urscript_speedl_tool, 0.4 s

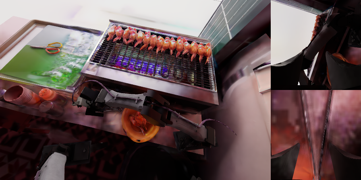R -205 678 174, -48 87 -3, 1 4 100, 72. L 208 387 -123, 67 0 75, 22 96 -19, 55. Camera 702, 5 90 43, 100 -5 0

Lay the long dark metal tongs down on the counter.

speedl(in_tool([0.082, 0.003, -0.107, -0.02, 0.06, -0.01]), a=5) # right
rq_move(44) # right
speedl(in_tool([0.000, 0.000, 0.000, 0.00, 0.00, 0.00]), a=5) # left
rq_move(93) # left
